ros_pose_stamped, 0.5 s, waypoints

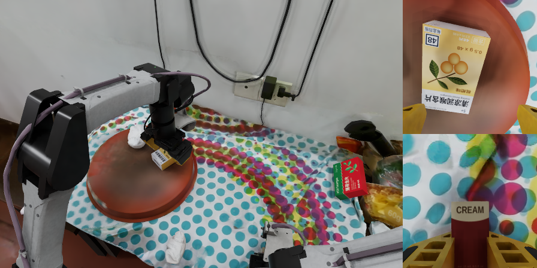R 77 -156 29, 48 -8 -88, -16 -99 0, 20. L 344 93 98, -3 1 -100, -59 -81 1, 78. Camera -97 -6 674, 66 1 -75, 1 -100 0
right_pose: {position: {x: 0.0766, y: -0.1557, z: 0.0285}, orientation: {x: 0.965, y: -0.078, z: 0.248, w: 0.021}}
right_gripper: {position: 0.0205}
left_pose: {position: {x: 0.3444, y: 0.0932, z: 0.0981}, orientation: {x: -0.951, y: 0.308, z: 0.014, w: 0.001}}
left_gripper: {position: 0.0783}

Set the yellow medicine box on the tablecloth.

right_pose: {position: {x: 0.0778, y: -0.1572, z: 0.0295}, orientation: {x: 0.962, y: -0.080, z: 0.261, w: 0.013}}
right_gripper: {position: 0.0083}
left_pose: {position: {x: 0.3664, y: 0.0968, z: 0.1053}, orientation: {x: -0.920, y: 0.391, z: 0.005, w: 0.003}}
